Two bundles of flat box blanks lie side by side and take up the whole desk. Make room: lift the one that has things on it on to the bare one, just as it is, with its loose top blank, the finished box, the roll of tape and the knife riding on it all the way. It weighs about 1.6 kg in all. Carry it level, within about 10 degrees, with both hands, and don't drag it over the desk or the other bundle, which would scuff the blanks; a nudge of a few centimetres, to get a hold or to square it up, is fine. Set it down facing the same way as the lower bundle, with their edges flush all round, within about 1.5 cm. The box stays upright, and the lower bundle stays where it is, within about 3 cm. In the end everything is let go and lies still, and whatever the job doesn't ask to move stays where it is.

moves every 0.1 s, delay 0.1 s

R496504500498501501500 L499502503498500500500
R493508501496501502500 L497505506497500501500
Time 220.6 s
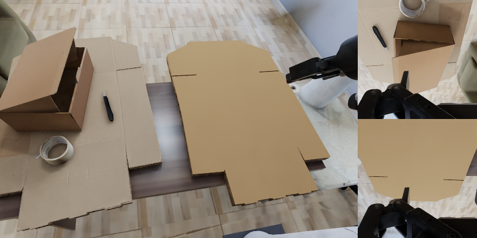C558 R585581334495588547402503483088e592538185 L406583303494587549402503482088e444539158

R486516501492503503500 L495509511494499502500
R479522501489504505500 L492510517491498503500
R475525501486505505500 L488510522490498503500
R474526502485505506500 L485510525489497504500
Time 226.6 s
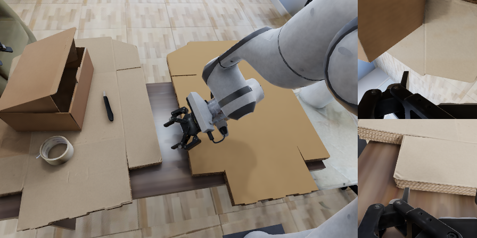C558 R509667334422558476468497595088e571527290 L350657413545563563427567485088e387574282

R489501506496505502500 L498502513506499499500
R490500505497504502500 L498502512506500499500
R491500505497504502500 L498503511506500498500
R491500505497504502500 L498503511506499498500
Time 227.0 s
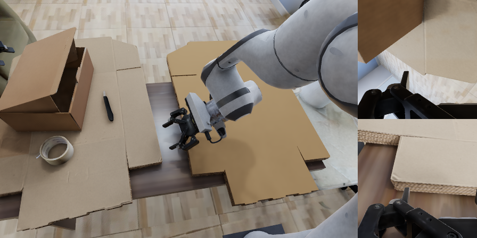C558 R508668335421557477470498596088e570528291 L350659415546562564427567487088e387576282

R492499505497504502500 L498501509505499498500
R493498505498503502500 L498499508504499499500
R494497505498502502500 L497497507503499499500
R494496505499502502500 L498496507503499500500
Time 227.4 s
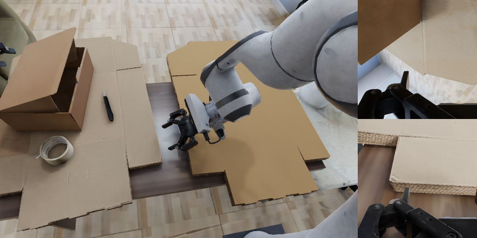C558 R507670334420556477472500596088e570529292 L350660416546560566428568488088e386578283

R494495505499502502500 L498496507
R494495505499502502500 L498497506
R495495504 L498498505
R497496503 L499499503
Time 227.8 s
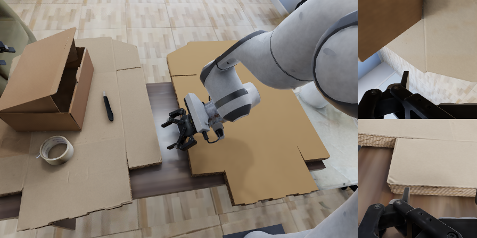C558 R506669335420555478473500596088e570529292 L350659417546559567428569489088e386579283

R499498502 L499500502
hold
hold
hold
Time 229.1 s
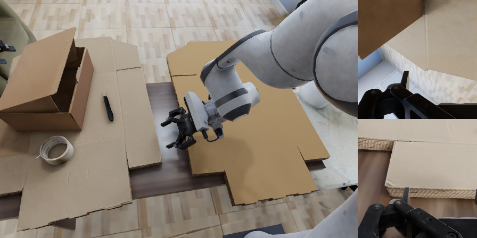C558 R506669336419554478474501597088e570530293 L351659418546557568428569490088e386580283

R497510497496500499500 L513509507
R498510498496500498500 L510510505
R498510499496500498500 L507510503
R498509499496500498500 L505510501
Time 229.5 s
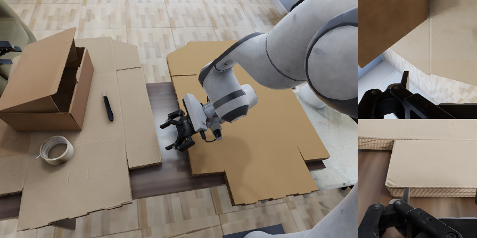C558 R505671335419554476475505597088e569531295 L354662420546558567428569490088e387581284

R498508498497499498500 L503509500
R499508497497499498500 L501509499499501500500
R499507497497498498500 L501509498
R499507497497498498500 L500509498
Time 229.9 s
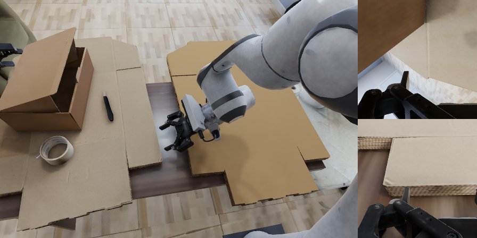C558 R505673335419554476476507597088e569533297 L355664420546558567429569490088e387582284

R499507497497498498500 L500511497498501501500
R500506497498498498500 L500512496
R500506496498498498500 L501514495
R500505496498498498500 L501518493497501501500
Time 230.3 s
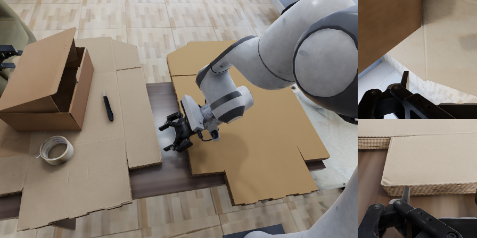C558 R504675335419554475476510597088e568534298 L355665419546558567429569489088e387583284

R500505496498497498500 L502522491496501501500
R500504496498497499500 L502526490496501501500
R500505496498497498500 L502529488495501501500
R501505496499498498500 L503533487494501501500
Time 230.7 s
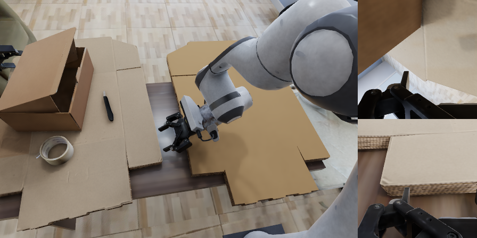C558 R504675335419553474476511597088e568535299 L355666419546558567429569490088e387583284

R501504496499498498500 L503533487494501501500
R501503496499497498500 L502536487494501501500
R501502497499497498500 L502539488494501501500
R501502497500497498500 L502540488494501501500
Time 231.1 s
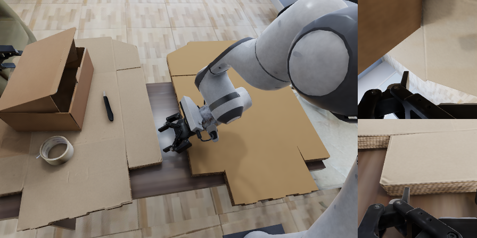C558 R504676335419553474476511596088e568535299 L355666419546558567429569490088e387583284

R502502496 L502543488494501501500
R502502497 L502545489494501501500
R502501498 L502545489494501501500
R502501500 L502543488494501501500
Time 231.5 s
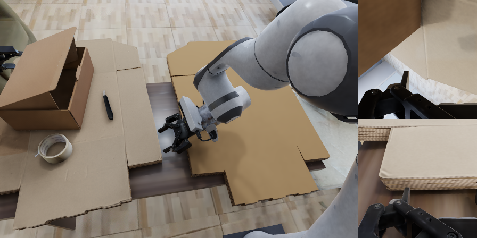C558 R503676334421554472474512596088e568535299 L355667420546558567429569490088e387585285

R502501501 L503540487494501501500
R502501501 L503538487494501501500
L503536487494501502500
L503536487494501502500
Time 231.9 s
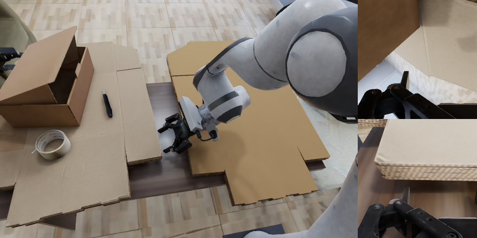C558 R504677334421554472474512596088e567535299 L355668420546558568429569490088e387586285

L503536487494501502500
L503536487494501502500
L503536487494501502500
R497500499 L503536487494501502500
R493500498 L503537487494501502500
R489500497 L503538487494501502500
R486500497 L503539487494501502500
R485500497 L503539487494501502500
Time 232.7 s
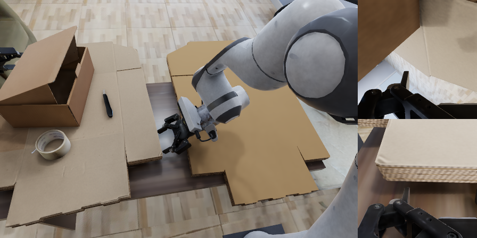C558 R502677333422555470473512595088e566535299 L355668420546558568429569490088e387586285

R484500499 L503539487494501502500
R486499500 L503539486494501502500
R487499501500503501500 L503538486494501502500
R487500501500503501500 L503538486494501502500
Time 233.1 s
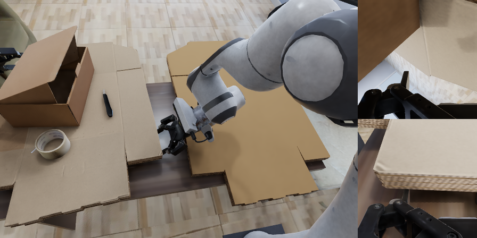C558 R499677332422555470472512595088e565535298 L355669420546557568429569490088e387587285

R489500501500503501500 L503538486494501502500
R489500501 L503538486494501502500
R488500500 L503538486494501501500
R489499501 L503538486494501501500
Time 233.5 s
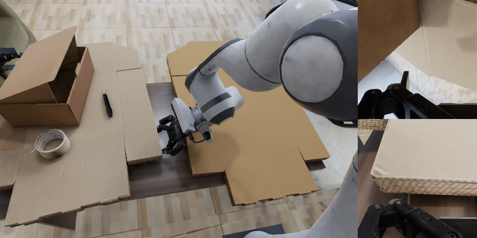C558 R498677332422555470473512595088e565535298 L355669420546557568429569490088e387587285

R490499501 L503538486494501501500
R492499502 L503537486494501501500
R493499502 L503537486494501502500
R494500502 L503536486494501502500
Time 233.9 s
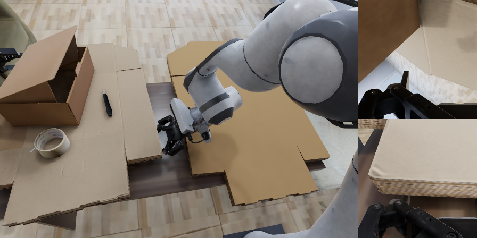C558 R497677331422555471473512595088e564535298 L355669420546557568429569490088e387587285

R495500502 L503536486494501502500
R496499501 L503536486494501501500
R497499501 L503536486494501501500
R498498501 L503536486494501501500
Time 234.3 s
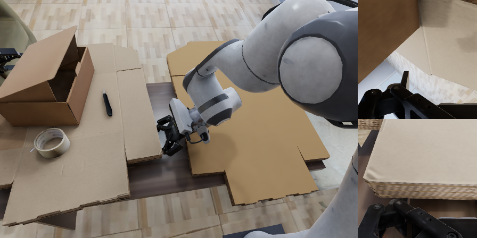C558 R496677332421555472474513596088e564536298 L355669420546557568429569490088e387587285

L503536486494501501500
L503535486494501501500
L503535486494501502500
L503535486494501502500
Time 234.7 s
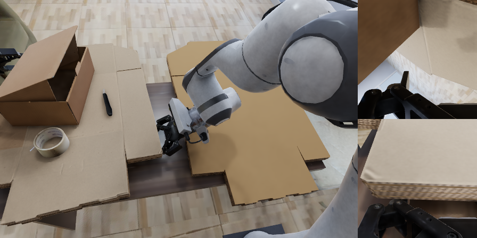C558 R495677332421554472475513596088e564536298 L355670420546557568429569490088e387587285

L503535486494501502500
L503529488494501501500
R500498500 L502523489495501501500
R500498500 L502517491496501501500
R500497500 L501511493497501501500
R499496500 L501505494497501501500
R499496500 L501500496
R498495500 L500494498499501501500
R498494500 L500488499
R498493501 L497489495
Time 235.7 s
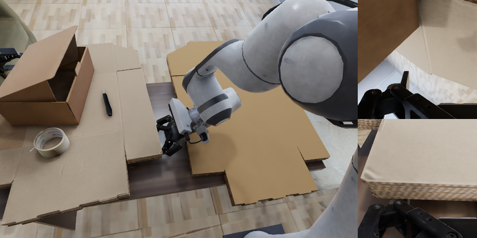C558 R495677331421554472474512596088e564536298 L354669420546557568428569490088e387587285

R498493501 L494490491499501500500
R498492502 L488493483498501499500
R498492502 L484495476498502498500
R498492502 L483495471497503498500
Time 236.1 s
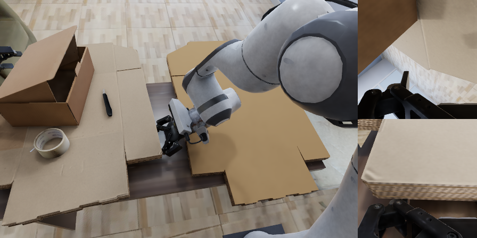C558 R495677331421554472474513596088e564536299 L350667419545557569429569490088e386587284

R498492502 L483495468497504498500
R498492502 L494503471496505497500
R498492501 L505513474495506497500
R498493501 L515521477494507497500
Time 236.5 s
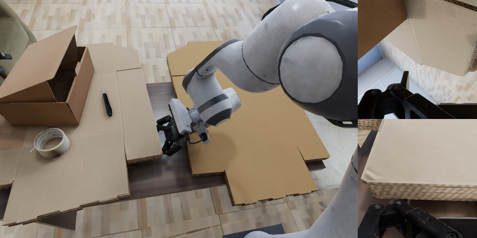C558 R495677332421554472475512596088e564536298 L344667414547555569430571490088e383587282

R498493500 L519527479494508498500
R498495499 L518528480494508498500
R498497497 L516528480495507498500
R499499496 L513524482495506498500
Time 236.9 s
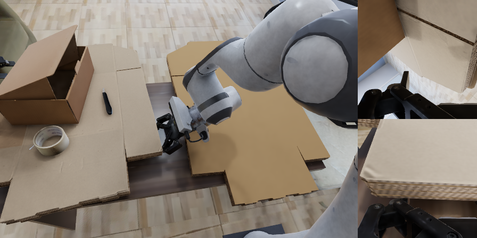C558 R495675333421554473475511596088e565535298 L348673410551556565432573491088e382588281

R499500495 L510519483495506499500
R499500495 L513512487495506499500
R499500495 L516506491495506500500
R499500495 L518503493495506500500
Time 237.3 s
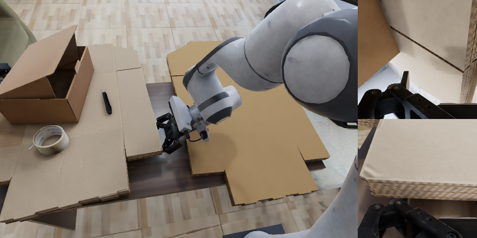C558 R495675333420554473475511596088e565535298 L350679408554556563433574491088e382590281

R499500495 L521503495495506500500
R499500495 L520502495495506500500
R499500495 L519502494494505500500
R499500495 L516502493494505500500
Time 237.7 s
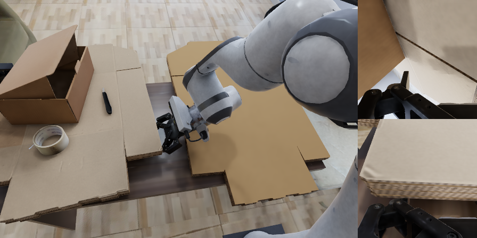C558 R495675333421554473475511596088e565535298 L354679409555556561433574493088e383590282

R499500495 L517501493494504499500
R497499497499500501500 L519500493494505498500
R495498498 L522499492494505497500
R493497500500500502500 L523495493494506496500
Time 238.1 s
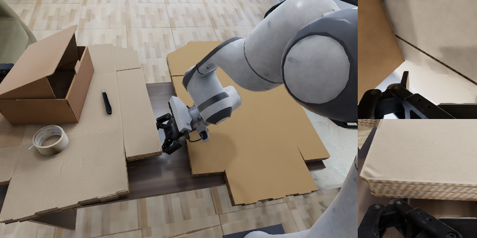C558 R495675333421554473475512596088e565535298 L355679409556557560432573493088e383590282

R492496501 L524490493495506496500
R490495502502500503500 L526485494495506495500
R489494503502500503500 L527480495495506495500
R487493504503500504500 L529476495496506495500
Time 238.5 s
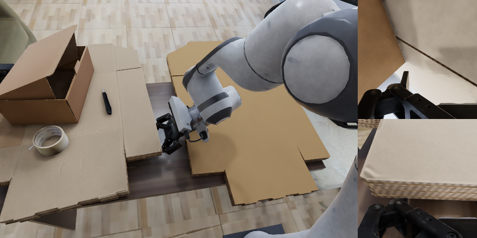C558 R495675333421554473475512596088e565535298 L355679408556557560432573493088e383590282

R485492505504500504500 L530472496496507494500
R485492506505501505500 L531469495496507494500
R485493508505502505500 L531467494495507494500
R487494508504502504500 L532469493495507494500
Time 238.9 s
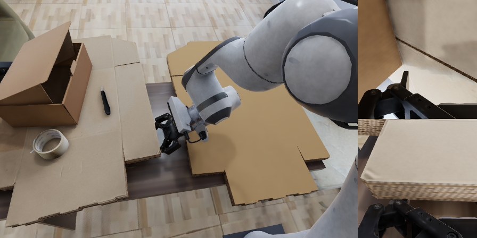C558 R494674333420553473473508596088e564535297 L355677409556557560432573494088e383589282

R487494508504502504500 L533469492495507494500
R487494508505502504500 L534471491495507494500
R487494508505503504500 L534471490495507493500
R487495508505503504500 L534471490495507493500
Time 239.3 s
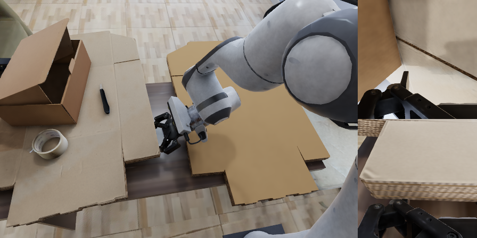C558 R493674333419553475473504596088e564535297 L355673410556557560432573494088e383587282

R487495507504503504500 L534471489495507493500
R488495507504503503500 L534471489495507493500
R489495508503503503500 L533472489495507493500
R490495507503503503500 L532474489495507494500
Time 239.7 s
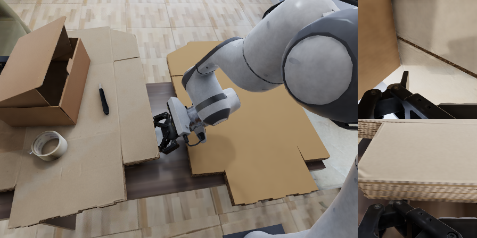C558 R492674333418552476473501596088e564535297 L356671410556557560432573494088e383585282

R491495507502503502500 L532477489495507494500
R491495507501503502500 L531479489495507494500
R492496507501503502500 L531480489495507494500
R492496507501503502500 L530481489495507494500
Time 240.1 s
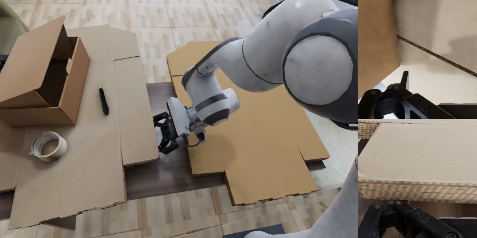C558 R491674334418552477473500596088e564535297 L356670410557557560432574495088e384584282

R492496507501503502500 L530481489495507494500
R492496507501503502500 L530481489495506494500
R492496507501503502500 L530481489495506494500
R494495507501503501500 L532476489494506493500
R496494508501503501500 L534471490494505492500
R501492508501503500500 L538465491493505491500
R505490508501504499500 L542460492493504491500
R511488508501504498500 L547458492493504490500
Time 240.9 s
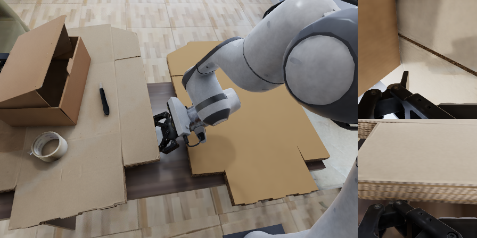C558 R492673334418553478473499596088e565534297 L358667411557556559434575493088e384582282

R516486508500503498500 L551458491493504490500
R522485508500503497500 L555460491493504490500
R525485508500503497500 L558462492493503491500
R529485508499503497500 L562465492493503491500
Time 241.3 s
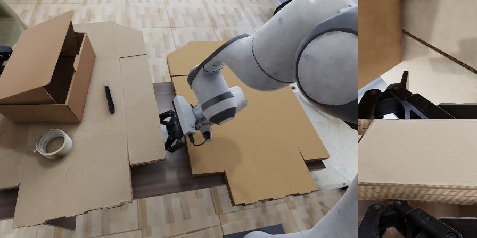C558 R498672335419555479474499597088e567532295 L363661411560555558437577492088e385576281

R531485507499504497500 L565468493493502492500
R535486507498503497500 L569471492493502492500
R537486507498503498500 L572473492494502493500
R539486507498503499500 L573475491494502494500
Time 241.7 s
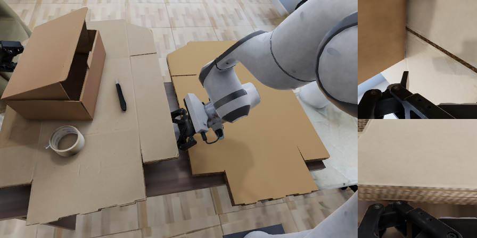C558 R511670336422559480475499597088e571528292 L376656413561554557440579490088e389569282

R538487507498503501500 L574477490494503494500
R538488506498503502500 L573478489495503495500
R537489507498502502500 L572480489495503495500
R536490507499502502500 L572481488496503496500
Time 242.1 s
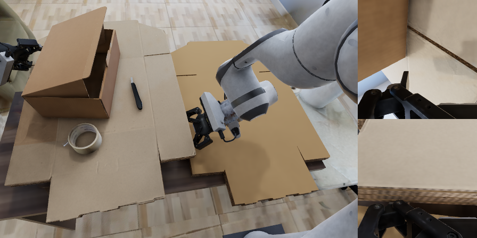C558 R525669337423561481476501597088e576527291 L390655415562554557441580488088e393564283

R536491507499502503500 L571481488496504496500
R535491507499501503500 L572481488497504497500
R535491507499501503500 L572481488497504497500
R535491507500501503500 L572481488497504497500
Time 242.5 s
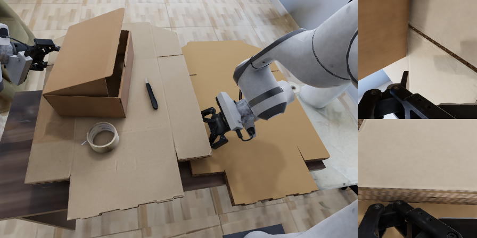C558 R537669338423561481477502597088e580526291 L402655416562554556441580488088e397560283

R535491508500501503500 L571481489497504497500
R534491510500501504500 L571480489497504497500
R534491511500500504500 L570480489497504497500
R534492512500500504500 L570480489498504497500
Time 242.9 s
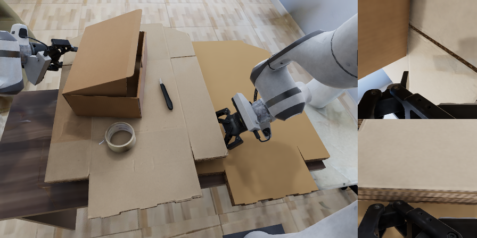C558 R552669338423561481478502598088e585526291 L418655418563555556442580487088e402558285

R535494512500500504500 L570481489498504497500
R534496512500500504500 L570481489498505498500
R534498512499500503500 L571481489498505498500
R534500512499500503500 L571481489498504498500
